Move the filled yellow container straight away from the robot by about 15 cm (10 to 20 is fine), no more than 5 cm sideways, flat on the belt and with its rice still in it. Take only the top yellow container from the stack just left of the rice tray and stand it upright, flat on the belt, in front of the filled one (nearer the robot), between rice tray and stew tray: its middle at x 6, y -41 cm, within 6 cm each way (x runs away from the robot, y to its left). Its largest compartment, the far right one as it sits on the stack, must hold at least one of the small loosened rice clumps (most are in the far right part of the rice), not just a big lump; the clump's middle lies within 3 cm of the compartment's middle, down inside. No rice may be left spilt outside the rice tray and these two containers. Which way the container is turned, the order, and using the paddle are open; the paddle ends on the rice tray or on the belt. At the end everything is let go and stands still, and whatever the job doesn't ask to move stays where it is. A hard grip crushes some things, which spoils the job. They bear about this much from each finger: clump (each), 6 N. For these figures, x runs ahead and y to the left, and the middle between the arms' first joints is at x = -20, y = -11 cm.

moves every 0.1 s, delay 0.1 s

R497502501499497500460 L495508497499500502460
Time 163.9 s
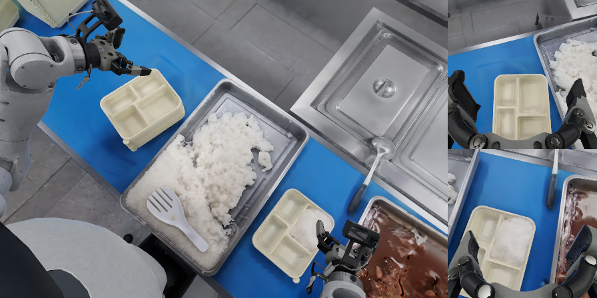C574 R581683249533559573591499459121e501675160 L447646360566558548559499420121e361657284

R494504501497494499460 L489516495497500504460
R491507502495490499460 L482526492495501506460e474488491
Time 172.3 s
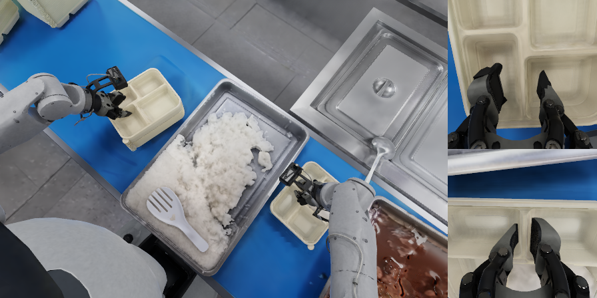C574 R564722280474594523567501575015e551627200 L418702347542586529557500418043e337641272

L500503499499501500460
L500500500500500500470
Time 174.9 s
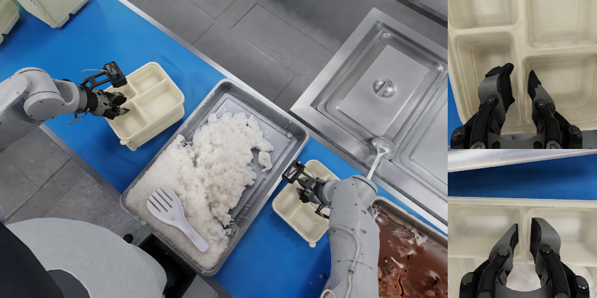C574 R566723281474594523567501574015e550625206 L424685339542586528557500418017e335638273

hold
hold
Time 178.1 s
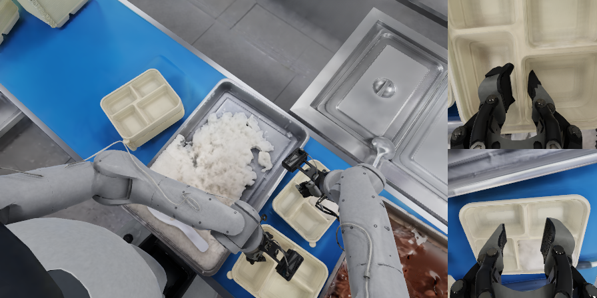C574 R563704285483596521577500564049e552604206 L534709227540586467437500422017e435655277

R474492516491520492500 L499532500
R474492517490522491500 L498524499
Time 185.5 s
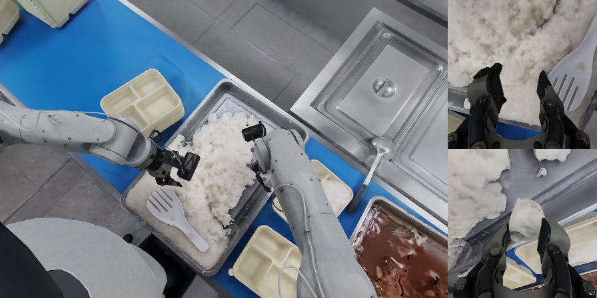C574 R537706293505600506594493535038e543605221 L471693284550585481464501407043e361637306

R507491439500490500500
R507496433499489500500e529491441
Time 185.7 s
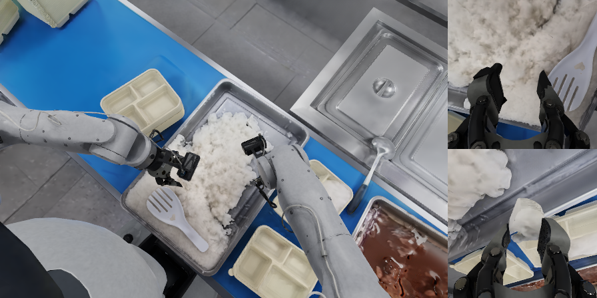C574 R538704283505600507591493542038e549600212 L471693284550585481464501407043e361637306

R506499432499489501500e525498437
R504501431500490502500
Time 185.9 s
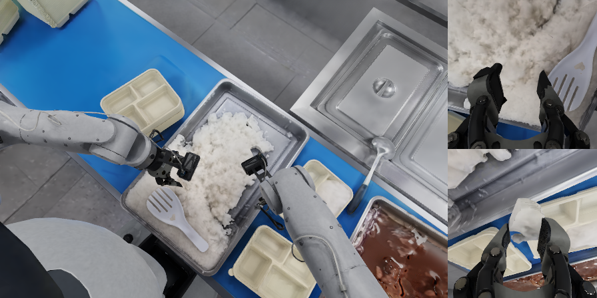C574 R539703270505600507586492550038e554598200 L471693284550585481464501407043e361637306

R505502432500490502500
R504502431499489502500
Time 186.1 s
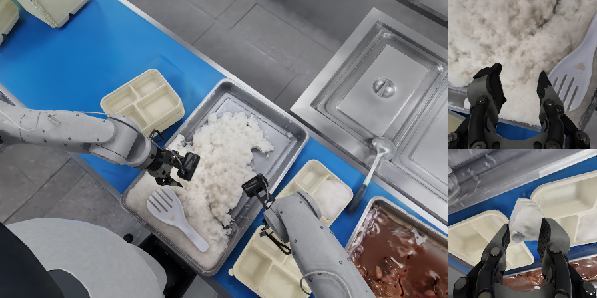C574 R540703256504600507582492557038e558598188 L471693284550585481464501407043e361637306

R504502431500489501500
R503502432500490501500e492515418
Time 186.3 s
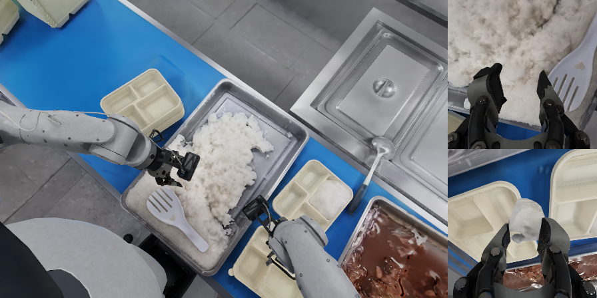C574 R542703246504600507578493562038e559597178 L471693284550585481464501407043e361637306

R502502432500491502500e482524413
R502503437500492503500
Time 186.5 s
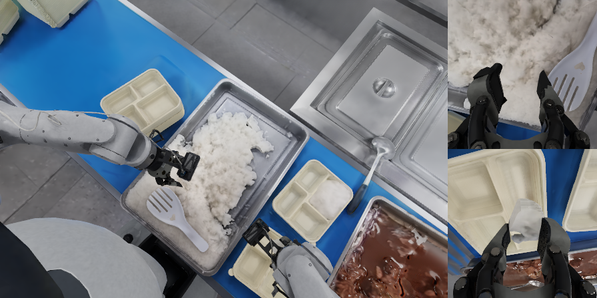C574 R543704229504600507570492571038e556601158 L471693284550585481464501407043e361637306

R501502442500493502500
R501511452501494501500
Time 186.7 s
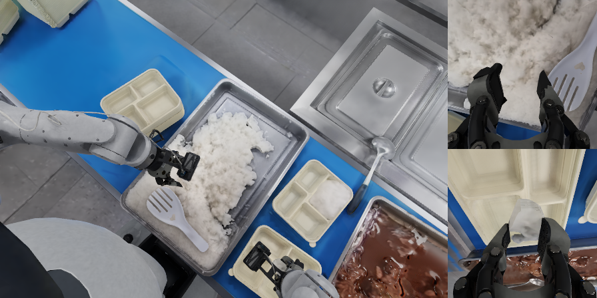C574 R544704216503600506564494577038e550606142 L471693284550585481464501407043e361637306

R499520459502496502500
R496529474500499503500
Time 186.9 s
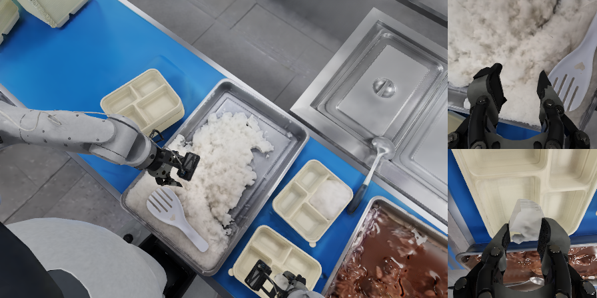C574 R546707207503600508559492580038e543612131 L471693284550585481464501407043e361637306

R495536487e509493510
R498531494
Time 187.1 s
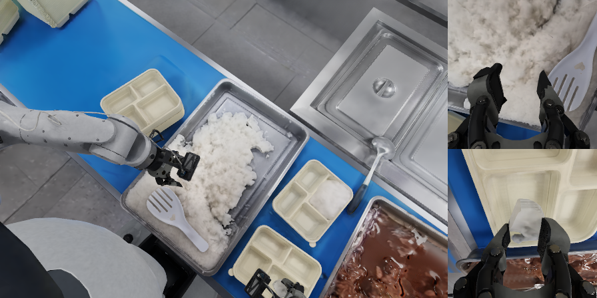C574 R545713204501600509560492579038e540614128 L471693284550585481464501407043e361637306

R497525494
R497519497
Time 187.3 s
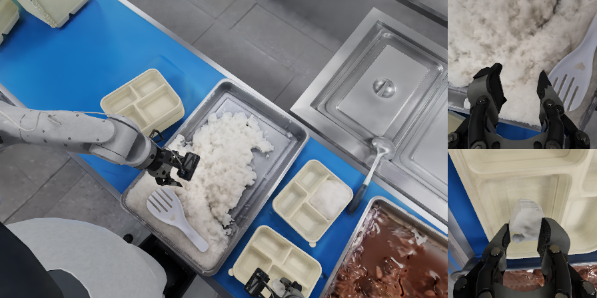C574 R545719203501600509560493579038e544612132 L471693284550585481464501407043e361637306

R497517497
R498510497
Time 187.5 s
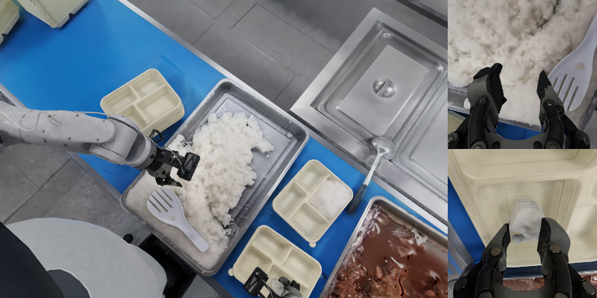C574 R545722203501600508560493579038e546611135 L471693284550585481464501407043e361637306

R498504497
R498501498500499500512
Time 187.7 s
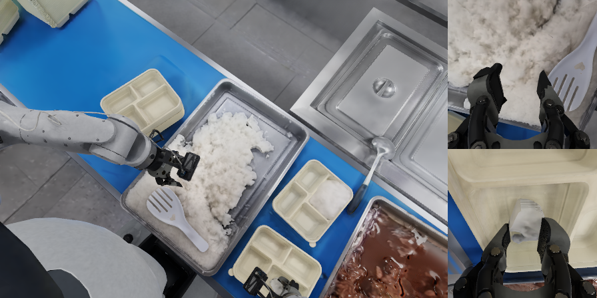C574 R545724203501600508560493580038e547610136 L471693284550585481464501407043e361637306

R498501498500499500512
R496501498500500501508
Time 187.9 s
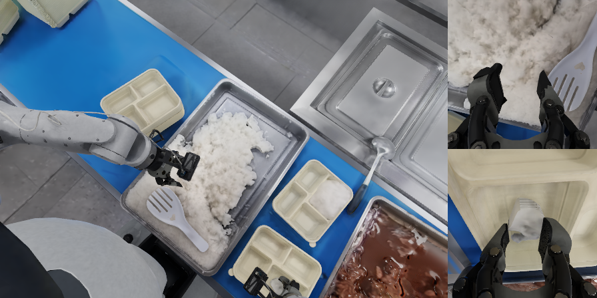C574 R545724202502600508559493580045e547610136 L471693284550585481464501407043e361637306

R496501499
R497501499
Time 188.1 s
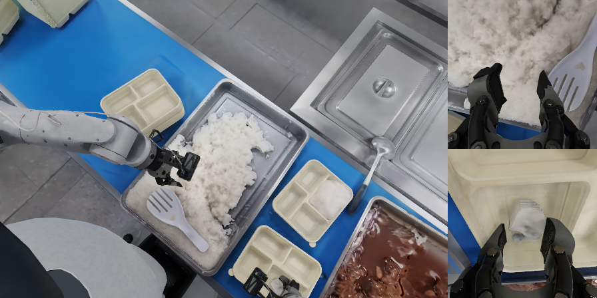C574 R545724202501600508560493580049e547610136 L471693284550585481464501407043e361637306

hold
hold
